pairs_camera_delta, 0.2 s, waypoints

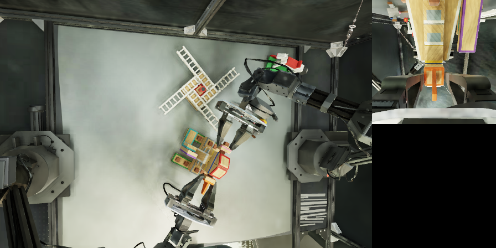R 110 61 599, -47 88 -7, 85 47 23, 30. L 60 156 585, 46 -89 8, -86 -46 -23, 31. Camera 711, 24 3 -97

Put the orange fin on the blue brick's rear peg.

R: position x=-5 y=+8 z=-2 rotation rx=-0.3 ry=+0.0 rz=-0.5 grip=-30 | L: position x=+3 y=-5 z=+3 rotation rx=-0.1 ry=+0.0 rz=-0.2 grip=-31
